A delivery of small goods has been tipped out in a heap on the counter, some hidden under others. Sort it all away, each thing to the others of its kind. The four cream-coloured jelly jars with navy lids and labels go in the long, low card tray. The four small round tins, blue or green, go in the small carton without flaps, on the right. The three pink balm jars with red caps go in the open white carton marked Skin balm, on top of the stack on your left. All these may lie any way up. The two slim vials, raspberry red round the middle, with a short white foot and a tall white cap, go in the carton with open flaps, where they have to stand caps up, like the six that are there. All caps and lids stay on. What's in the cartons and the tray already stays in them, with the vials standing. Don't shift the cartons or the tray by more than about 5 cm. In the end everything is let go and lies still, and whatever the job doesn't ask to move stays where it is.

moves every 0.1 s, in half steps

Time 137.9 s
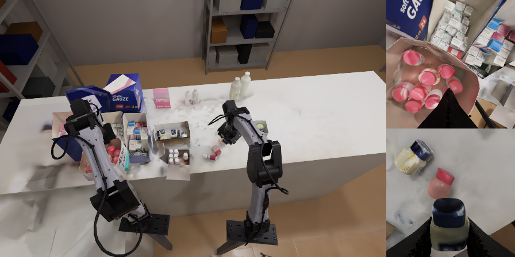C556 R534721386496599514576513437038 L408679359488594533589495546000

R346422527527440505490
R345430530527442505490
R344444528523444503490
R342458526521446504490
R344458526521448504490
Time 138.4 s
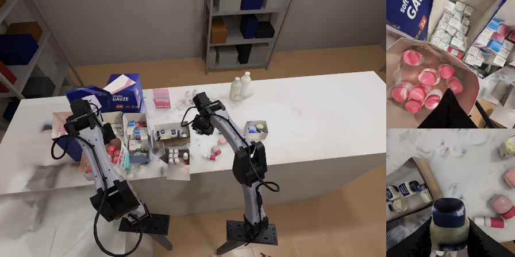C556 R501708391484595527594523473038 L408679359488594533589495546000

R344454526521450504490
R350452524524454507490
R356456523526456509490
R368476515529462512490
R373488518534464516490
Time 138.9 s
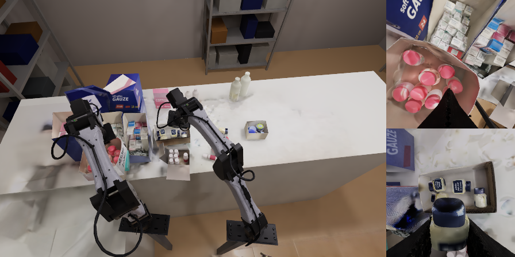C556 R472701395471590534596529505038 L408679359488594533589495546000

R382524520529468512490
R377552535527470511490
R404576538520476506490
R431574534515480505490
R459538529515486505490
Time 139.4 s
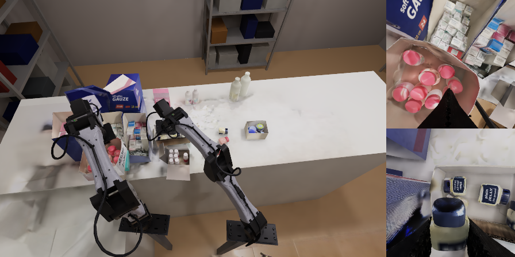C556 R457716395467589533594527522038 L408679359488594533589495546000

R469512529514490507490
R471504526514494507490
R474502524512496508490
R476490521512498510490
R476480521513498512490
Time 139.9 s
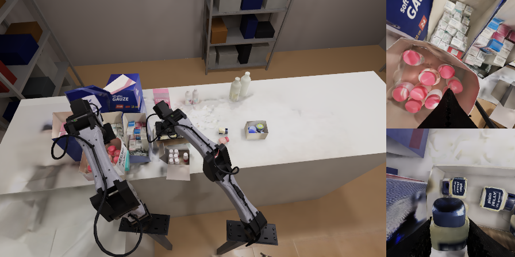C556 R456720396468589532594525524038 L408679359488594533589495546000

R476480521513498512490
R476480521513498512490
R479482519512498510490
R482484514510498508490
R489490508505500505490
